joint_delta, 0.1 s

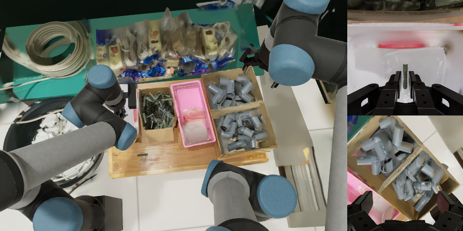R joints -203 -116 115 -89 -90 17, 335 -309 306, -1 0 -100, -65 -76 1, 85. L joints -221 -84 136 -142 -90 50, 380 158 39, 0 0 -100, -100 2 0, 13. Camera -9 -24 933, 37 -2 -93, -10 -99 -1

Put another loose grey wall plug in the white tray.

L499498496506500499508
